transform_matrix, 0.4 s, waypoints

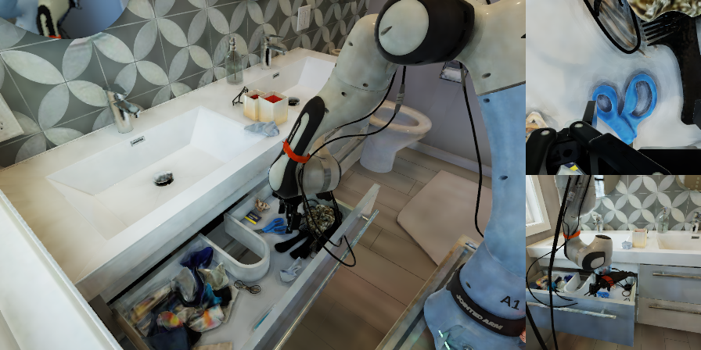R 499 22 -225, 6 15 -99, -88 48 2, 84. Camera 61 494 517, 58 -50 -64, -65 -76 0
matrix: -0.477 -0.877 0.057 0.499 -0.865 0.480 0.148 0.022 -0.157 0.021 -0.987 -0.225; gripper: 0.084

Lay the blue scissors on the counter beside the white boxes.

matrix: -0.465 -0.881 0.082 0.511 -0.868 0.472 0.152 0.021 -0.173 0.000 -0.985 -0.225
